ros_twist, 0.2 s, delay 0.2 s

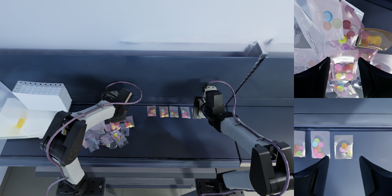R 361 -259 85, 72 -1 -69, 0 -100 1, 57. L 319 196 37, 39 28 -87, 33 -93 -15, 53. Camera -83 35 898, 53 -1 -85, 1 -100 2

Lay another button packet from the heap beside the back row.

right_twist: {linear: {x: 0.000, y: 0.000, z: 0.000}, angular: {x: 0.00, y: 0.00, z: 0.00}}
right_gripper: {position: 0.056}
left_twist: {linear: {x: -0.005, y: 0.000, z: -0.011}, angular: {x: -0.01, y: 0.04, z: 0.00}}
left_gripper: {position: 0.043}
